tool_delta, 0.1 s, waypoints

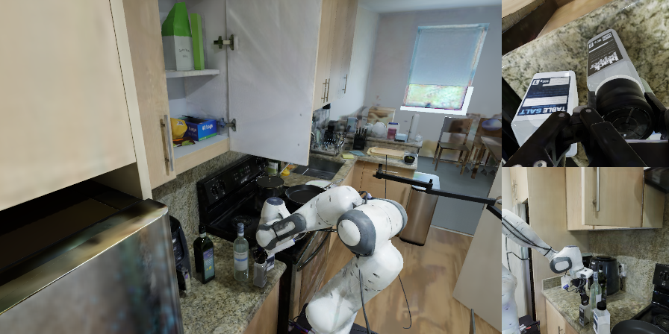R 48 872 1022, -13 98 15, -83 -3 -56, 49. Camera 1021, 0 37 93, 100 0 0

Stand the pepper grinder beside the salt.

R504494503503500502460
